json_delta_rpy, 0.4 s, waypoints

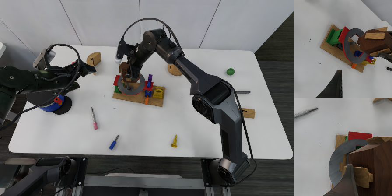R 399 73 225, 12 46 -88, 99 -9 9, 65. L 289 223 316, 56 -40 -72, 26 -75 61, 95. Camera -12 3 765, 44 -2 -90, 0 -100 2

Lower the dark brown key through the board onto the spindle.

{"right": {"position": {"x": 1.3, "y": -1.9, "z": -11.0}, "rotation": {"roll": 2.5, "pitch": 5.0, "yaw": -4.2}, "grip": 0.24}, "left": {"position": {"x": -0.1, "y": 0.2, "z": -0.2}, "rotation": {"roll": 0.1, "pitch": 0.0, "yaw": 0.0}, "grip": 0.96}}
